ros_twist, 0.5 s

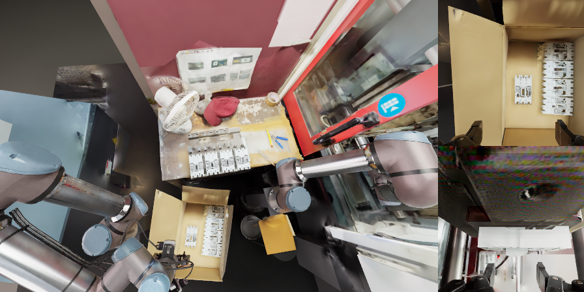R 154 -1187 318, 31 -95 0, 0 0 100, 54. L -131 170 122, 0 0 -100, -25 -97 0, 88. Camera 76 -3 974, 31 -14 -94, -17 -98 8

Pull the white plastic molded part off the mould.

right_twist: {linear: {x: 0.014, y: -0.035, z: 0.002}, angular: {x: 0.09, y: 0.00, z: 0.02}}
right_gripper: {position: 0.054}
left_twist: {linear: {x: 0.000, y: 0.000, z: 0.000}, angular: {x: 0.00, y: 0.00, z: 0.00}}
left_gripper: {position: 0.088}
